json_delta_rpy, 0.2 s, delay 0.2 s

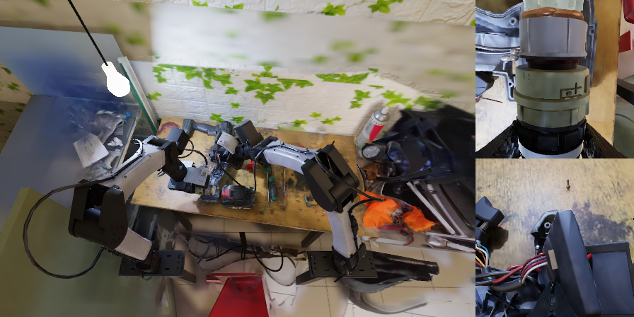R 372 80 53, 23 66 -72, 94 -35 -2, 0. L 244 191 73, -6 -25 -97, -98 18 1, 42. Camera -112 5 906, 49 3 -87, 1 -100 -2

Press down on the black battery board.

{"right": {"position": {"x": -5.4, "y": 0.0, "z": -0.2}, "rotation": {"roll": -0.2, "pitch": -0.1, "yaw": 0.0}}, "left": {"position": {"x": -1.1, "y": 0.0, "z": -0.3}, "grip": 0.00}}
